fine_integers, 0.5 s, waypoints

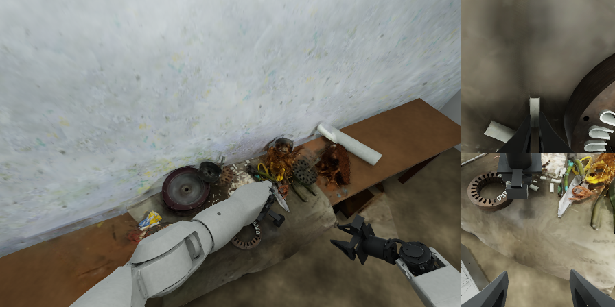R 392 -289 195, 49 59 -65, 77 -64 0, 55. L 532 -53 14, 0 0 -100, -77 64 0, 7. Base. Camera 160 59 958, 60 1 -80, 0 -100 -1
39233,-28901,19461,-23230,-10859,-10768,5540,53241,-5307,1404,13382,-28363,32,685,0,0,0

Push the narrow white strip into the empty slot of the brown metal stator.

39231,-28902,19457,-23228,-10883,-10777,5532,53225,-5370,1412,13373,-28354,43,2320,4,-18,1
